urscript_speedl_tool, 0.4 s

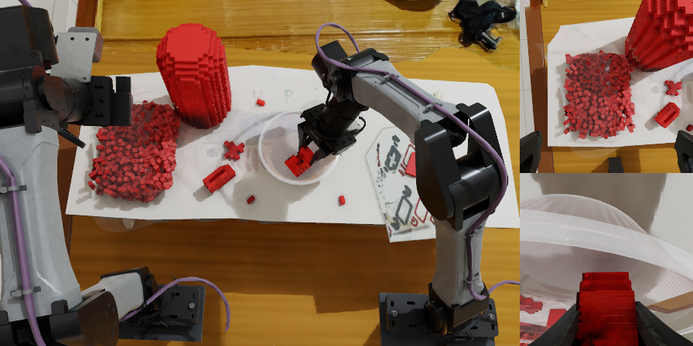R 91 878 349, -37 89 -27, 60 1 -80, 32. L -253 629 338, 4 88 47, 100 -2 -5, 90. Camera 933, -1 94 33, 100 1 0

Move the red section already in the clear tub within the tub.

speedl(in_tool([0.002, 0.017, 0.002, 0.00, 0.07, 0.01]), a=5) # right
rq_move(255) # right
speedl(in_tool([0.000, 0.000, 0.000, 0.00, 0.00, 0.00]), a=5) # left
rq_move(0) # left
